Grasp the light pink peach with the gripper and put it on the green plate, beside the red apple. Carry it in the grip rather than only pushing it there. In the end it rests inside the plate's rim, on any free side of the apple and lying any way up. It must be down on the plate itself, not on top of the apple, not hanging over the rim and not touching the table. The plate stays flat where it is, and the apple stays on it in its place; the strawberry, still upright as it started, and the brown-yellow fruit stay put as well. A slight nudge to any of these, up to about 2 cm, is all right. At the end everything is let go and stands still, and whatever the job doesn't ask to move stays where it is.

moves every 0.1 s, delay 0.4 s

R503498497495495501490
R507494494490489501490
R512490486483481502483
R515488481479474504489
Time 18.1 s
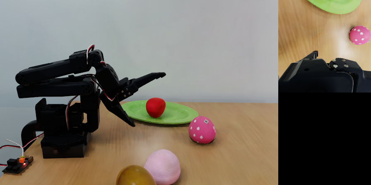C517 R501553364550587504413549508116

R515489479479472506483
R515490478481471507489
R513492476482470508493
R512493474483469508500
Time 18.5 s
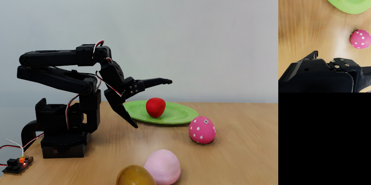C517 R504551360543590498412542477101

R510494473486469509500
R509495472487469510500
R507496471489467510500
R504496470490466511500
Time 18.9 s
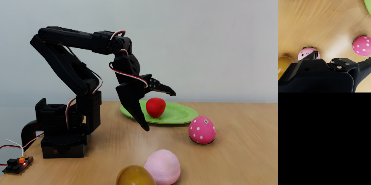C517 R508549350532594490430517430087

R502496473493471509500
R502497477495475507500
R501498483496483505500
R500497488497488502500
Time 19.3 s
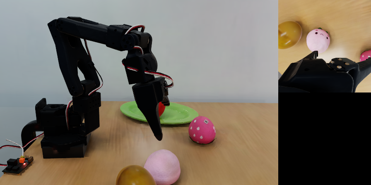C517 R510548339522597487473494404087

R501497493498494501500
R502498497
R502498499
R501498499
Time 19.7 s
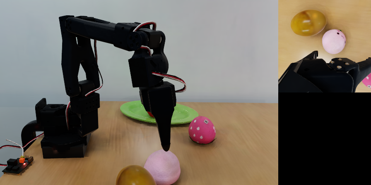C517 R510548331516598488508486401087

R501498499
R501499499
R501499499
hold
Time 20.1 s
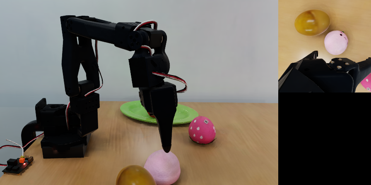C517 R510548330515598488511486402087

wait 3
R501508499
R502516498
R501525499
R500530501
R499526501501500502495
R499521501501500502495
R499514501501500501492
R498510502501500501492
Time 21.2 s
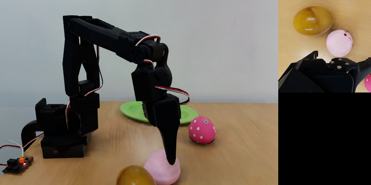C517 R512554328518597486511484402087

R498506503501499501492
R498504505501499501492
R498502505501499501492
R499502504501499501492
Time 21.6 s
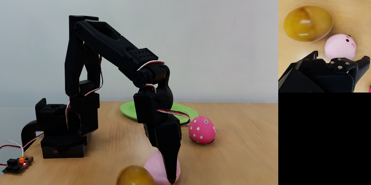C517 R513560328517598486511484402080

R499502503501499501492
R499502503501499501492
R499501503500499501492
R499501503500499501492
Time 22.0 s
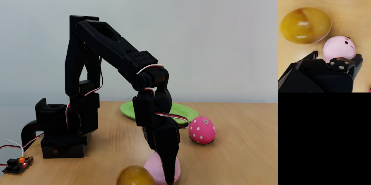C517 R512562328516598487511485402069

R499502502501500501492
R500501501500500500492
R500500500500500500492
R500500500500500500492
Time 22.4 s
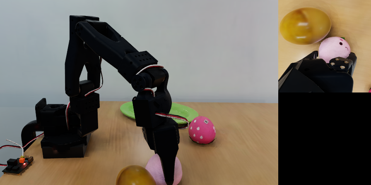C517 R512562329516598487511485402058

R500500500500500500492
R500500500500500500492
R500500500500500500492
R500500501500500500492
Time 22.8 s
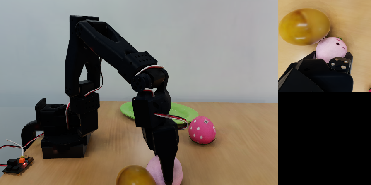C517 R511562329516598488511486402052

R500500500500500500492
R500500500500500500506
hold
hold
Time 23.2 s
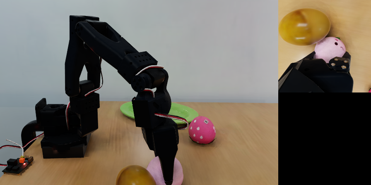C517 R511562329516598488511486402048

R501495501500499500500
R502491503500498500500
R509484512500492500500
R516478520499486499500
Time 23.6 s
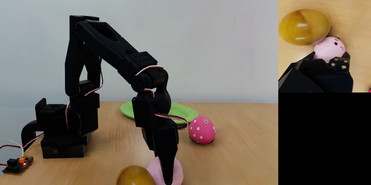C517 R511562329515598488511486402047

R524472532499479498500
R527469543499473498500
R523470550499470497500
R519472552499470497500
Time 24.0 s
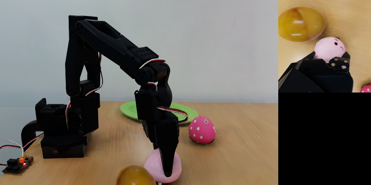C517 R512559333513599491519488402047

R512475556500469498500
R507478557500469498500
R499482559500468499500
R494485558500469499500
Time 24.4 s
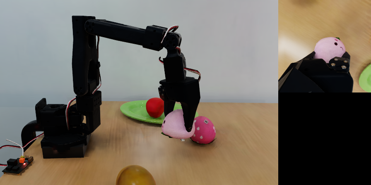C517 R522548351517598497554488417047

R485491557500469499500
R480496558501469498500
R474506553501470499500
R470514549501471499500
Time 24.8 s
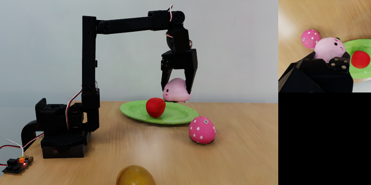C517 R524539375519598505585486449047

R472523537500477500500
R476528526500482500500
R484523515500489500500
R489517509500493500500
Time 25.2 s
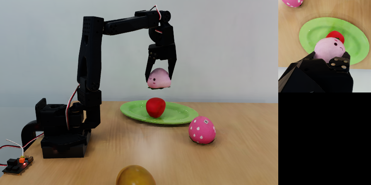C517 R515539399516598514598485491047

R495509505500497500500
R497503502
hold
hold
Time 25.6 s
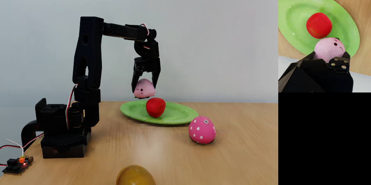C517 R507549409513597518598484512047

hold
hold
hold
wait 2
R500505501
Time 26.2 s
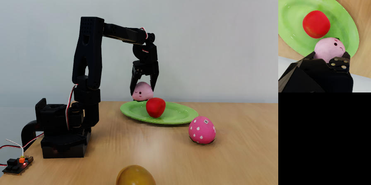C517 R506551409512598518598485514047

R500511501
R499517500
R498521500499499500500
R498516500
R499510499
R502504500500500500528
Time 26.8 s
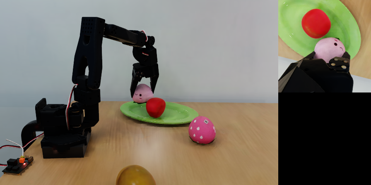C517 R506554410513597519598484514047

R503501500499501501528
R503500500500501500519
R502499500500501500505
hold
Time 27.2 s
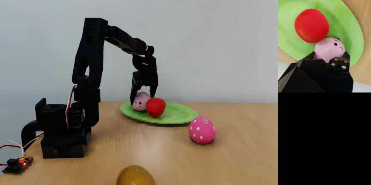C517 R506559410513597518598484515051

hold
hold
hold
hold
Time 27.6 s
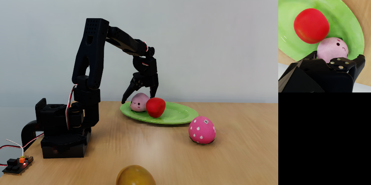C517 R506559411513598518598485515074

hold
R500492498
R499485498
R497473494
R497460493
R498466494
R498477494
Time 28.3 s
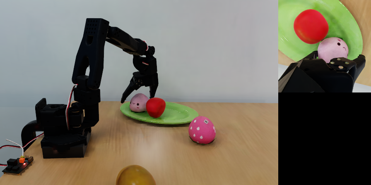C517 R505558410511598516598487515074

R498488496
R500495500
hold
hold
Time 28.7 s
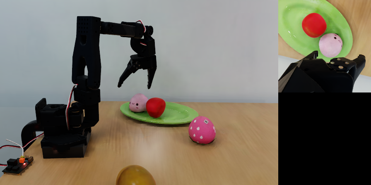C517 R503546407510598515598487516074

hold
hold
hold
hold
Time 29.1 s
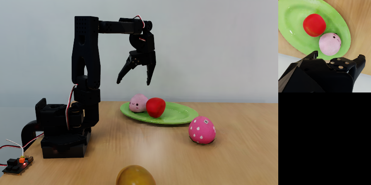C517 R503544407511598516598487516074

hold
hold
hold
hold
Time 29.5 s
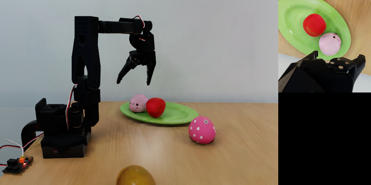C517 R503544407511598516598487516074

hold
hold
hold
hold
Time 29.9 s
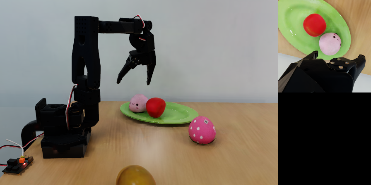C517 R503544407511598516598486516074

done
